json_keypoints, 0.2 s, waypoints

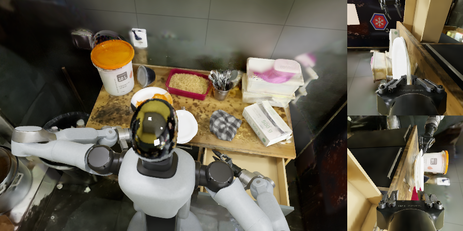R 240 -226 81, 64 72 -28, 19 21 96, 49. L 339 66 83, 44 -86 -26, -12 23 -97, 12. Camera -360 -113 1205, 58 10 -81, 16 -99 0
{"right": {"points": [163.0, -311.8, 113.9, 233.5, -232.8, 47.7, 246.2, -218.7, 113.6]}, "left": {"points": [286.8, 168.9, 113.7, 337.6, 69.3, 67.5, 341.3, 62.0, 97.9]}}

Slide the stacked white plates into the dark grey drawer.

{"right": {"points": [177.2, -299.6, 118.2, 245.0, -219.6, 48.7, 258.6, -203.8, 120.6]}, "left": {"points": [283.5, 151.2, 110.2, 331.3, 48.6, 69.1, 333.6, 43.9, 88.4]}}
